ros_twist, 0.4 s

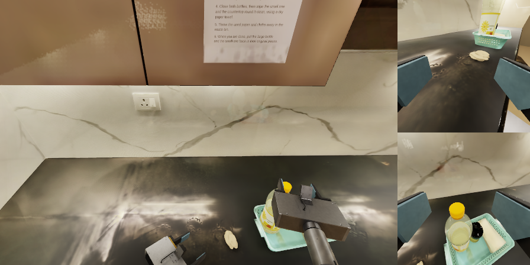R 424 -294 312, 94 -22 -26, -23 -97 0, 82. L 355 19 68, 62 -74 -26, -77 -64 0, 82. Base. Camera 69 1 794, 79 0 -61, 0 -100 0

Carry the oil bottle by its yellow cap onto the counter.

right_twist: {linear: {x: 0.018, y: 0.012, z: -0.025}, angular: {x: 0.01, y: -0.01, z: 0.00}}
right_gripper: {position: 0.076}
left_twist: {linear: {x: 0.000, y: 0.000, z: 0.000}, angular: {x: 0.00, y: 0.00, z: 0.00}}
left_gripper: {position: 0.082}
cmd_vel: {linear: {x: 0.000, y: 0.000}, angular: {z: 0.000}}
